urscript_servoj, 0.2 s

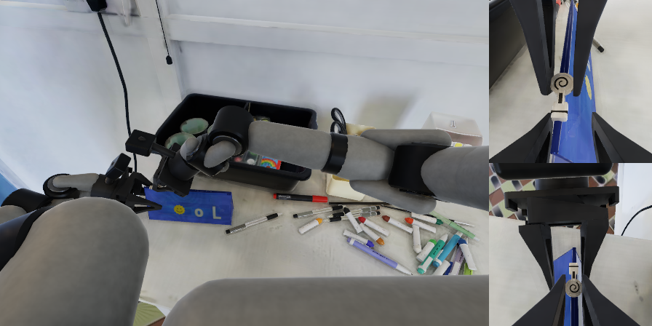R joints -44 5 -66 -101 37 52 -10, 399 251 96, 8 70 -71, 100 -10 1, 13. L joints 10 79 -5 -100 47 -29 -82, 395 262 47, -3 -93 -37, -100 3 -1, 33. Torso joints 680. Base. Camera 63 61 512, 69 0 -72, -1 -100 -1
servoj([-0.7727, 0.0840, -1.1559, -1.7635, 0.6436, 0.9015, -0.1772]) # right
rq_move(218) # right
servoj([0.1735, 1.3834, -0.0861, -1.7508, 0.8227, -0.4990, -1.4326]) # left
rq_move(160) # left
set_torso([0.680])
set_base([0.000, 0.000, 0.0000])

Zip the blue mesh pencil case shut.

servoj([-0.7673, 0.0407, -1.1563, -1.7204, 0.6341, 0.8959, -0.1794]) # right
rq_move(255) # right
rq_move(255) # left
set_base([0.000, 0.000, 0.0007])
